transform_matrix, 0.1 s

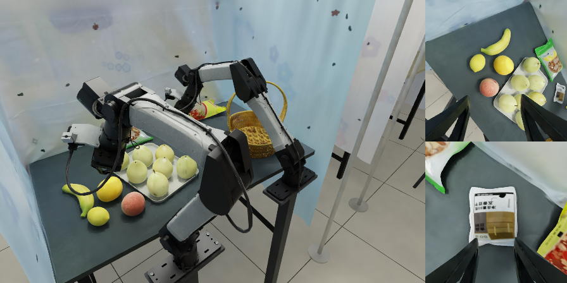R 557 -144 80, 40 25 -88, 52 -85 0, 45. L 231 299 260, 52 15 -84, 73 -59 35, 65. Camera -384 459 719, 62 -53 -58, -65 -76 -1
right matrix: 0.752 0.522 0.403 0.557 0.460 -0.853 0.247 -0.144 0.473 0.000 -0.881 0.080; gripper: 0.045
left matrix: 0.438 0.732 0.521 0.231 0.797 -0.585 0.152 0.299 0.416 0.348 -0.840 0.260; gripper: 0.065

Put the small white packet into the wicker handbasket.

right matrix: 0.743 0.525 0.416 0.560 0.462 -0.851 0.249 -0.141 0.485 0.008 -0.875 0.079
left matrix: 0.438 0.733 0.520 0.231 0.797 -0.584 0.153 0.299 0.416 0.347 -0.841 0.260; gripper: 0.064
